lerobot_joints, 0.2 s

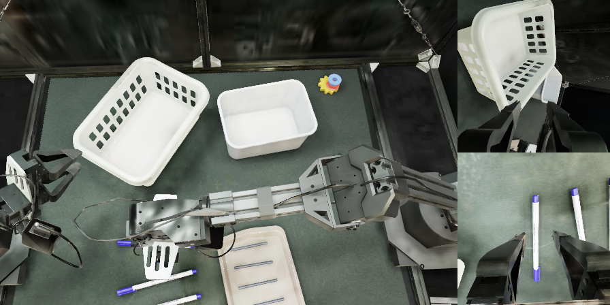R joints 4 50 -41 0 85 -172, -29 80 45, 0 -9 -100, -100 8 0, 31. L joints -22 -44 68 73 57 -10, 97 231 199, 57 -66 -48, 31 -37 87, 29. Camera -154 -27 796, 40 -2 -92, -5 -100 1
{"right_j1.pos": 3.6, "right_j2.pos": 50.5, "right_j3.pos": -40.6, "right_j4.pos": -0.2, "right_j5.pos": 84.8, "right_j6.pos": -171.9, "right_grip.pos": 61, "left_j1.pos": -21.9, "left_j2.pos": -43.7, "left_j3.pos": 68.1, "left_j4.pos": 72.6, "left_j5.pos": 57.4, "left_j6.pos": -10.1, "left_grip.pos": 56}

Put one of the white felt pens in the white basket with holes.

{"right_j1.pos": 3.2, "right_j2.pos": 51.0, "right_j3.pos": -40.4, "right_j4.pos": 0.0, "right_j5.pos": 84.1, "right_j6.pos": -171.9, "right_grip.pos": 59, "left_j1.pos": -21.9, "left_j2.pos": -43.7, "left_j3.pos": 68.1, "left_j4.pos": 72.6, "left_j5.pos": 57.4, "left_j6.pos": -10.1, "left_grip.pos": 54}
